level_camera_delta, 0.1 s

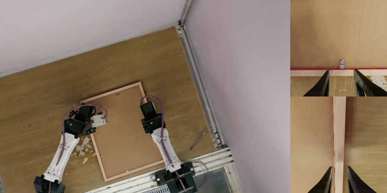R 39 1185 -30, -1 100 4, 95 -1 32, 13. L -277 1181 -37, 0 100 3, 32 3 -95, 26. Camera 1233, 0 100 8, 100 0 0

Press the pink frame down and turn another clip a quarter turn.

R500515493494502498499 L500521501495500502501
